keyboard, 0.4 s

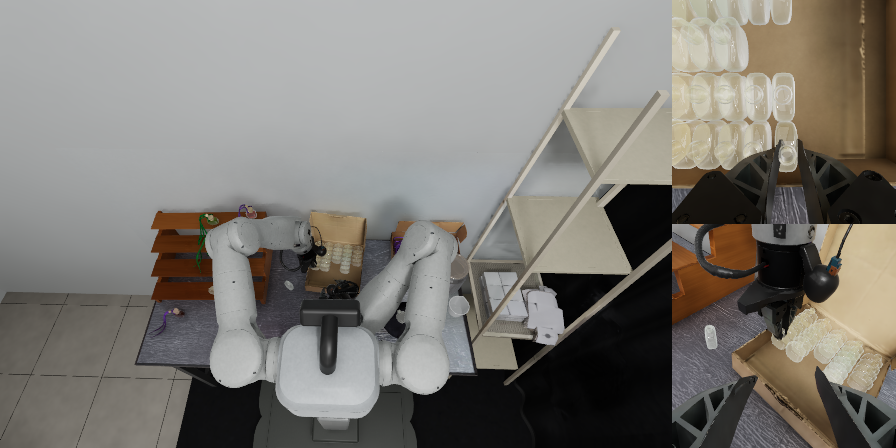R -42 1142 485, -33 59 74, 83 -20 52, 51. L -107 1268 627, 19 98 1, -16 4 -99, 15. Camera 1308, -1 84 54, 100 2 0

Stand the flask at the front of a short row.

L> f2 s1 z15
